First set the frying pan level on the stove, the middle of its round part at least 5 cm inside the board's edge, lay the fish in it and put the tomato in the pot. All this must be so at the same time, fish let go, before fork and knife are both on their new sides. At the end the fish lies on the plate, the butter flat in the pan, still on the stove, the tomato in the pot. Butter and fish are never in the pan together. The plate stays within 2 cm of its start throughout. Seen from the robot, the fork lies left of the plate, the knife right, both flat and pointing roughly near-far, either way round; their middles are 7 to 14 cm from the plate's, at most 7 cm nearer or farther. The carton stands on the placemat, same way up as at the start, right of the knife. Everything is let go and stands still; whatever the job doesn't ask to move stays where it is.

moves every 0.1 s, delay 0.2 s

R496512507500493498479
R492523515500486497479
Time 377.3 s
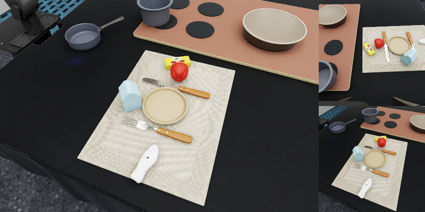C555 R455562388568567470463497407073

R487535521500479496489
R486542523500475497510
R489541521500473497500
R491538522499471495500
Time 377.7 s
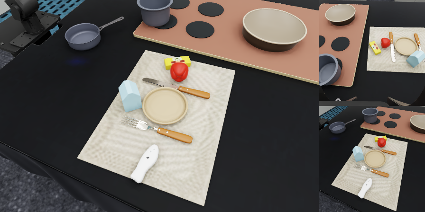C555 R452567392574564478473498404054

R491535522499470494500
R490534522499469494500
R490534523499469494500
R489536524499469494500
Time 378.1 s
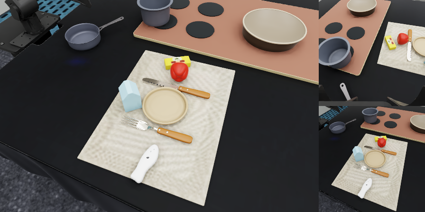C555 R449578397579561497497499400052

R487537524499470494500
R486533522500473494500
R488528519500477494500
R492520515500483496500
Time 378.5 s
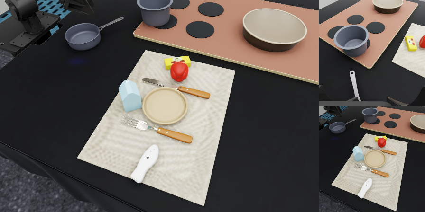C555 R447587403580557518523498403052

R492520514501486497500
R492522512502489499500
R489526511503491501500
R489526511504492502500
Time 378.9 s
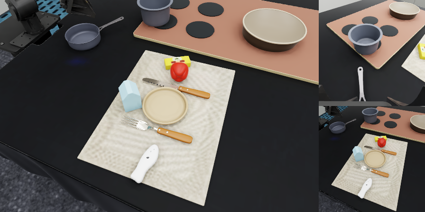C555 R446590407580552529538493408052

R490523510503492502500
R490523510504493502500
R489523511504493503500
R488524511505494503500
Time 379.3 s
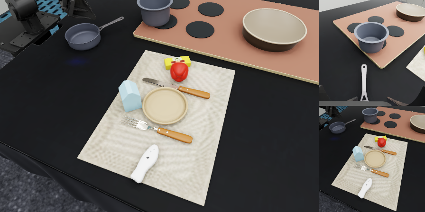C555 R445592408579550534544491411052

R489521510505496504500
R489519510506497504500
R490517510506498505500
R490517509506499505500
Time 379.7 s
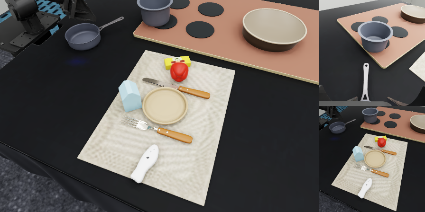C555 R445594409579549537548489413052

R489517509506499506500
R489517509506499506500
R490515508505500505500
R493510505504500504500
